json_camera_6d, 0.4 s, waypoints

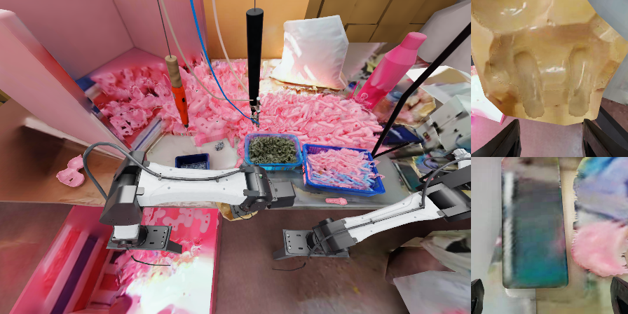R 776 88 629, 8 14 99, 100 0 -8, 97. L 27 163 566, -8 35 93, 95 -27 18, 49. Camera 663, -2 -57 -82
{"right": {"position": [0.776, 0.088, 0.629], "rotation": [0.009, -0.991, 0.135, 0.997, -0.002, -0.080], "gripper": 0.097}, "left": {"position": [0.027, 0.163, 0.566], "rotation": [-0.313, -0.899, 0.307, 0.946, -0.268, 0.180], "gripper": 0.049}}

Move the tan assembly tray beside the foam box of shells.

{"right": {"position": [0.762, 0.126, 0.678], "rotation": [0.001, -0.984, 0.176, 1.000, 0.002, 0.005], "gripper": 0.098}, "left": {"position": [0.036, 0.195, 0.624], "rotation": [-0.329, -0.894, 0.304, 0.941, -0.281, 0.190], "gripper": 0.050}}
